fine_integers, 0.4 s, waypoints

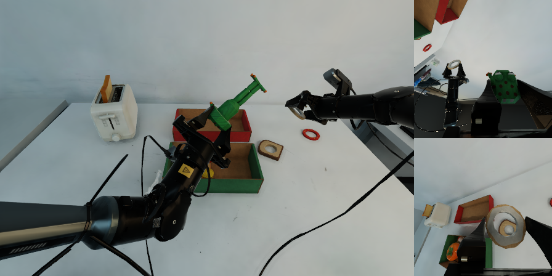R 480 -271 210, 75 38 -55, 5 -85 -52, 78. L 327 0 278, 87 -45 20, 20 70 69, 52. Camera 15 32 512, 73 -2 -68, -1 -100 2
47972,-27074,21022,-23736,2458,-10906,7807,32697,35,27779,8088,11142,2566,5189

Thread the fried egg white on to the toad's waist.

40465,-19260,30420,-20068,5629,-7709,6700,32688,26,27786,8081,11157,2559,1160
